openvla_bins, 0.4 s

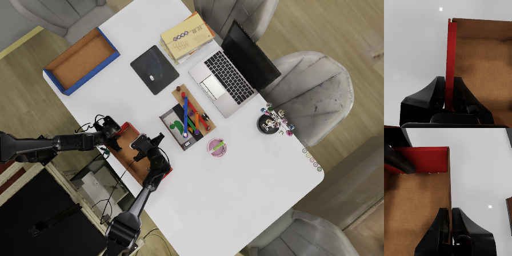R -216 55 1022, -46 -41 79, 73 -68 7, 3. L -348 32 1029, 19 -8 98, 68 73 -7, 9. Camera 1063, 0 -9 -100

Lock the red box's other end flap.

129 128 128 128 128 128 0 128 128 129 127 128 127 100
